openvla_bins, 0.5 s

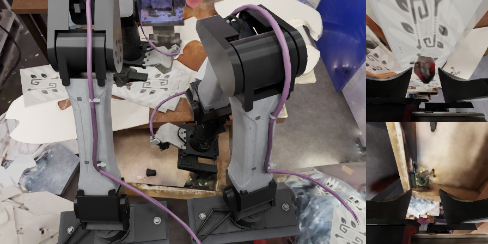R 54 112 793, -26 61 75, 2 -78 63, 79. L -169 -140 837, 1 50 86, -14 86 -50, 76. Camera 699, 0 -49 -87

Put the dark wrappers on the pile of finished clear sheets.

128 128 129 129 127 129 228 128 129 128 127 128 128 222
